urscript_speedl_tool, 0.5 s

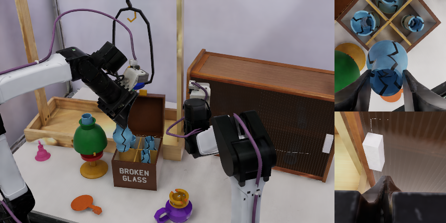R 93 705 1014, 11 17 98, 99 0 -11, 0. L -136 645 920, 44 83 34, 62 0 -78, 33. Camera 884, 0 55 83, 100 0 0

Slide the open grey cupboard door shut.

speedl(in_tool([0.000, 0.000, 0.000, 0.00, 0.00, 0.00]), a=5) # right
rq_move(255) # right
speedl(in_tool([-0.012, -0.001, 0.018, -0.01, -0.01, 0.00]), a=5) # left
rq_move(223) # left
